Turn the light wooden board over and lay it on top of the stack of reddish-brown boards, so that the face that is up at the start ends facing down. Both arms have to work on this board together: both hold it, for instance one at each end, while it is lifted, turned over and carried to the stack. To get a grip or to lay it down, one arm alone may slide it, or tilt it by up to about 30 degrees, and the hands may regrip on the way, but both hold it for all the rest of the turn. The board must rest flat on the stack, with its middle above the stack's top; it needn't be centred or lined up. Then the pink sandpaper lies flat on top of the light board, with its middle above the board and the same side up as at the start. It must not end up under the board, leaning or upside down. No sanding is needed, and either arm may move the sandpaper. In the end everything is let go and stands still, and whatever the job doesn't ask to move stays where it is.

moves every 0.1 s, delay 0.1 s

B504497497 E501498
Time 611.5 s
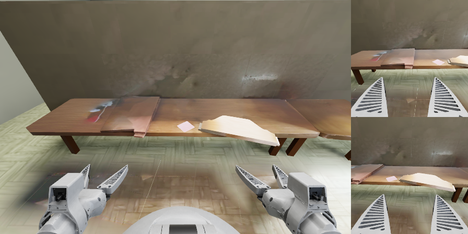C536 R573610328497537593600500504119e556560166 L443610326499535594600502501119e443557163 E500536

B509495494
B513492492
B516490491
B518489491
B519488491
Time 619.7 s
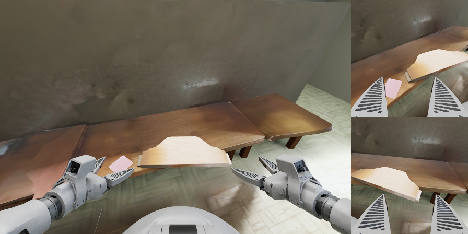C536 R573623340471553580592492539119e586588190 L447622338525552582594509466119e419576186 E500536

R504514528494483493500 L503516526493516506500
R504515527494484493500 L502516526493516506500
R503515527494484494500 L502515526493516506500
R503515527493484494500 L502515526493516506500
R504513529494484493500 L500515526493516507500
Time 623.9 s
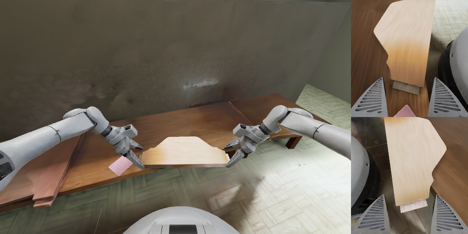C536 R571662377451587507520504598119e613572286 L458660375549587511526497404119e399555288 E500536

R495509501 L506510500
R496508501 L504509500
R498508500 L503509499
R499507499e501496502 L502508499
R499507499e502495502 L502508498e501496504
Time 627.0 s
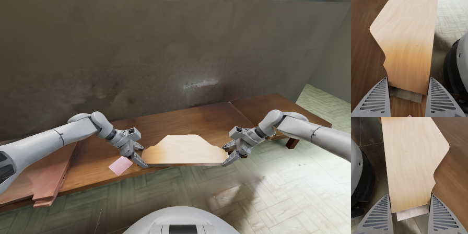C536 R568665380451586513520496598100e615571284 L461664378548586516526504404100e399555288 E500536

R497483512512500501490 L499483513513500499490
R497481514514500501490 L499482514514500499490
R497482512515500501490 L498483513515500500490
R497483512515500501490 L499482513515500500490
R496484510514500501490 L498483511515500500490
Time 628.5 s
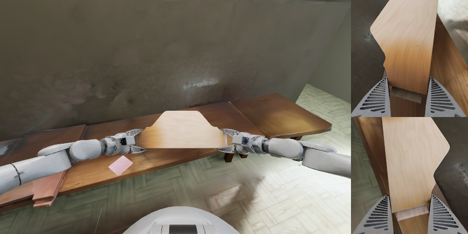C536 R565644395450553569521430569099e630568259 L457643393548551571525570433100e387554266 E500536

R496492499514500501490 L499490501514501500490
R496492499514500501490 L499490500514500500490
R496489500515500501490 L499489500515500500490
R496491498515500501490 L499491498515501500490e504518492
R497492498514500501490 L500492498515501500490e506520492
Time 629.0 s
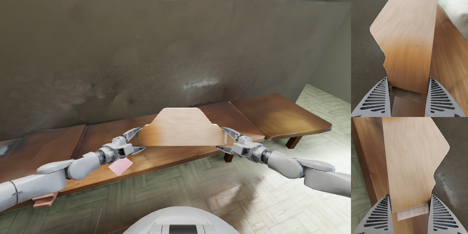C536 R563639395450533580521415548099e628573253 L456639393548531582524585453099e388559263 E500536

R496493497514500500490 L500494496514500499490
R496492496514500501490e487520493 L499493496514500499490
R496492496515500501490e485522494 L499492496514500499490
R496494494514500501490 L500492496514500500490
R496493496513500501490 L500492497513500499490
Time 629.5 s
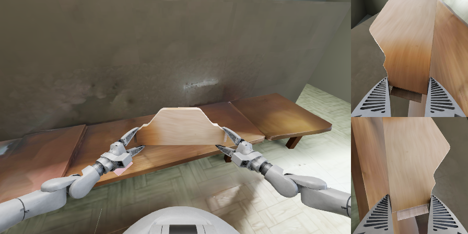C536 R562636393450511586521405525099e623581251 L455636391548510587523594476099e392568261 E500536

R497493496512500501490 L500492497513501499490
R497493497510500502490 L500492499511501499490
R497493498509500502490 L500491501509500499490
R497492500507500501490 L500490502506499499490
R497491502505500501490 L500490503505500499490
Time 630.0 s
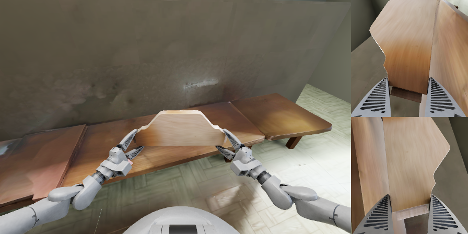C536 R562635391450496587521403508098e617587251 L455635389549495587523597493099e396575263 E500536

R498492503503500501490 L501491502503500499490
R498493503 L501492503
R498493502 L501492503
R498493502 L501492502
R498493502 L501492502
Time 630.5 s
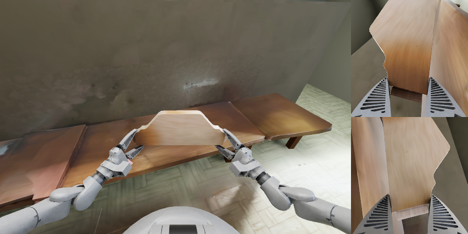C536 R562635391450494587521402506098e616588251 L454635389549493587523597495099e397576263 E500536

R498495501 L501494502
R498497500 L501496501
R499497500 L502496500
R499498500 L502497500
L502498500
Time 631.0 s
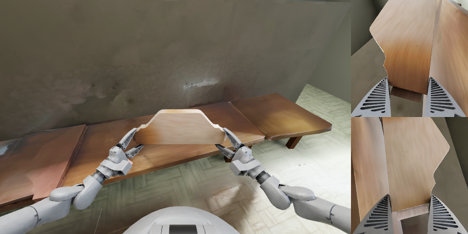C536 R562633391450493587522403505098e616588252 L454633389548492587523597496098e397576263 E500536

L502499500
L501499500
L502499499
L502499499
L502499499
L502499499
L502499499
L502499499
L502499499
L502499499 B501503502
L502499499 B500508503
L502499499 B499513504
L502499499 B498517505
L502499499 B497520505
L502499499 B497521505
L502499499 B496522505
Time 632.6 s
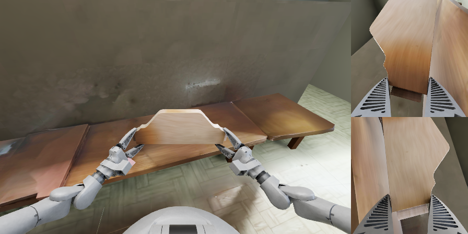C536 R562633391450493587522403505098e616588252 L454633390548492587523597496098e397576263 E500536

L502499499 B496522506
L502499499 B496522506
L502499499 B497522506
L502499499 B497522505
L502499499 B497522505
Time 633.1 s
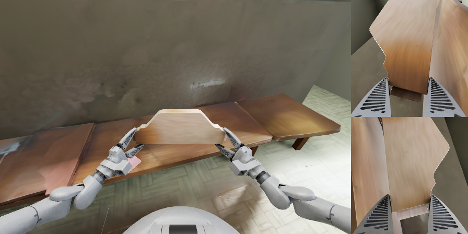C536 R562633391450493587522403505098e616588252 L454633390548492587523597496098e397576263 E500536

L502499499 B497521505
L502499499 B496521505
L502499499 B496521505
L502499499 B496522505
L502499499 B497522506
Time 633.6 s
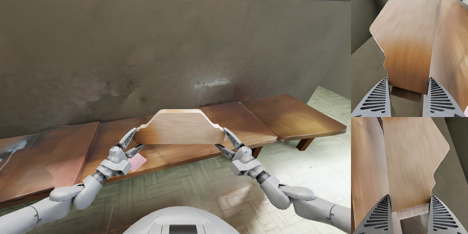C536 R562633391450493587522403505098e616588252 L454633390548492587523597496098e397576263 E500536

L502499499 B497522506
L502499499 B497522506
L502499499 B497522505
L502499499 B497522505
L502499499 B496522505
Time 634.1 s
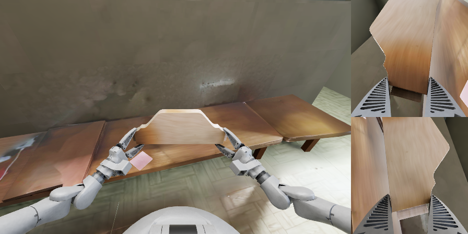C536 R562633391450493587522403505098e616588252 L454633390548492587523597496098e397576263 E500536

L502499499 B496522505
L502499499 B496522505
L502499499 B496522506
L502499499 B497521506
L502499499 B497521506
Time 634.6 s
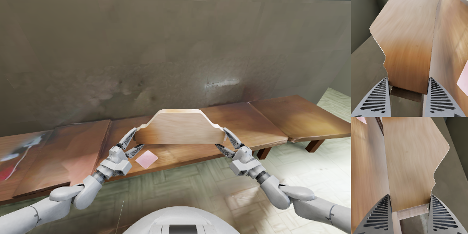C536 R562633391450493587522403505098e616588252 L454633390548492587523597496098e397576263 E500536

L502499499 B497521505
L502499499 B497522505
L502499499 B497522505
L502499499 B496522505
L502499499 B496522505
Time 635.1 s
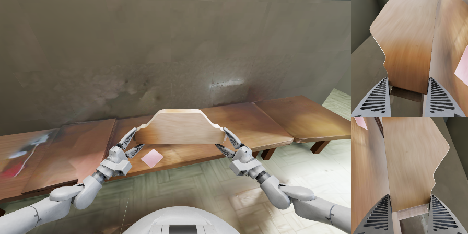C536 R562633391450493587522403505098e616588252 L454633390548492587523597496098e397576263 E500536

L502499499 B496522506
L502499499 B496522506
L502499499 B496521506
L502499499 B497521505
L502499499 B497521505
